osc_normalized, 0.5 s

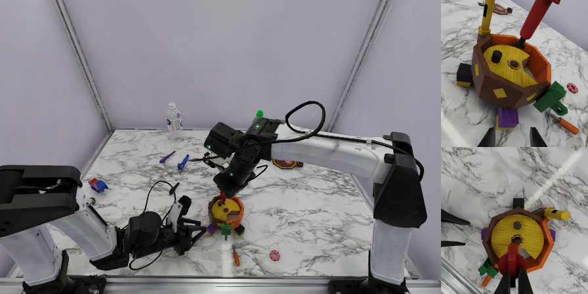R 217 -22 168, 21 23 -95, 71 -71 -1, 5. L 161 57 62, 48 -81 -34, -72 -58 37, 33. Camera -174 1 659, 77 -1 -64, 0 -100 1

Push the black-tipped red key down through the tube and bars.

[0.002, -0.002, -0.006, -0.003, 0.003, -0.005, 1.00, 0.003, -0.006, 0.015, -0.011, -0.011, 0.001, 0.28]
